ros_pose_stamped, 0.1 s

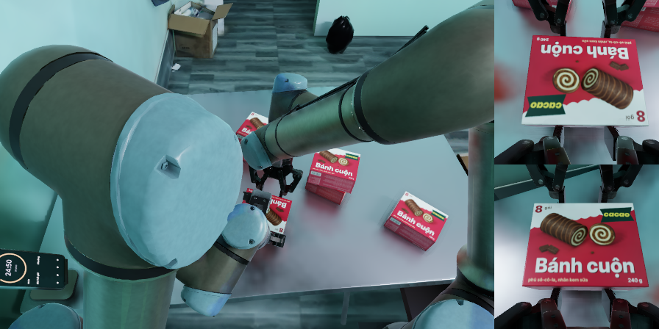R 406 -60 69, -40 12 -91, 30 95 0, 48. L 294 -24 67, 40 -12 -91, -30 -96 0, 48. Camera -111 8 884, 61 -1 -79, 0 -100 0
right_pose: {position: {x: 0.4061, y: -0.0597, z: 0.0688}, orientation: {x: -0.147, y: -0.965, z: -0.032, w: 0.213}}
right_gripper: {position: 0.0484}
left_pose: {position: {x: 0.2945, y: -0.0237, z: 0.0673}, orientation: {x: 0.966, y: -0.146, z: 0.212, w: 0.031}}
left_gripper: {position: 0.0480}

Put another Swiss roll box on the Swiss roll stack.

right_pose: {position: {x: 0.4192, y: -0.0607, z: 0.0793}, orientation: {x: -0.150, y: -0.965, z: -0.033, w: 0.213}}
right_gripper: {position: 0.0486}
left_pose: {position: {x: 0.3102, y: -0.0238, z: 0.0789}, orientation: {x: 0.965, y: -0.151, z: 0.212, w: 0.032}}
